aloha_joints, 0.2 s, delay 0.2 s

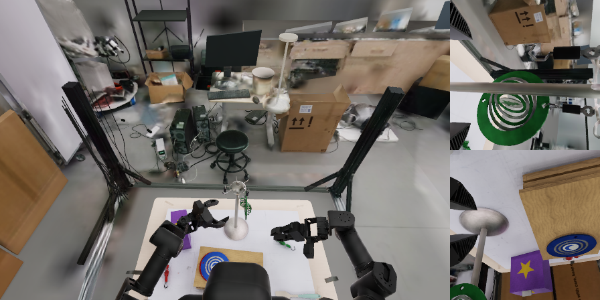R joints -46 -54 46 -66 39 -73 20, 437 -203 154, 11 80 -59, 20 56 80, 30. L joints -18 31 -20 -113 27 33 -31, 527 37 239, 53 -81 -24, -84 -54 -1, 94. Camera -75 20 1256, 71 2 -71, 2 -100 -1
[-0.312, 0.546, -0.350, -1.968, 0.468, 0.585, -0.537, 1.00, -0.799, -0.940, 0.805, -1.161, 0.689, -1.279, 0.346, 0.31]

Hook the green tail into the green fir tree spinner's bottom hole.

[-0.312, 0.546, -0.350, -1.968, 0.468, 0.585, -0.537, 1.00, -1.036, -0.806, 0.828, -1.099, 1.535, -1.527, -0.189, 0.32]
